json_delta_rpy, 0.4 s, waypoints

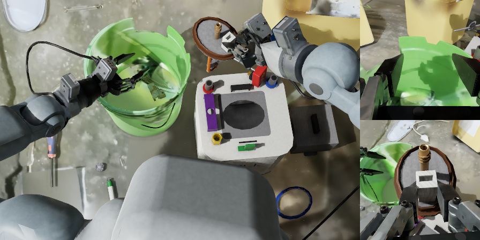R 504 -18 543, 46 60 -65, 79 -61 0, 22. L 500 204 363, 73 -61 -32, -64 -77 1, 59. Camera -5 9 1450, 32 5 -95, 16 -99 0

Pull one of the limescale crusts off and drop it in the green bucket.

{"right": {"position": {"x": -0.1, "y": 0.2, "z": 0.1}, "rotation": {"roll": 0.0, "pitch": -0.1, "yaw": 0.0}, "grip": 0.00}, "left": {"position": {"x": 1.6, "y": 0.8, "z": 2.9}, "rotation": {"roll": 0.0, "pitch": -0.1, "yaw": 0.1}, "grip": 0.60}}
